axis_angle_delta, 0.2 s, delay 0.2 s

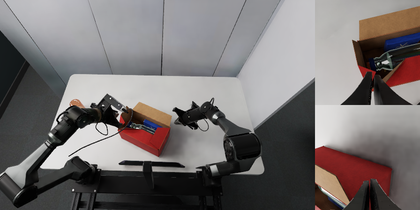R 254 -141 121, 14 54 -83, -37 -75 -55, 0. L 212 153 277, 48 -33 -81, -58 -82 -1, 0. Camera -158 -40 978, 51 1 -86, 2 -100 0

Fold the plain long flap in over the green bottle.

right position: 1.9 3.3 -0.5; rotation: 0.96 0.00 -0.29 17.8
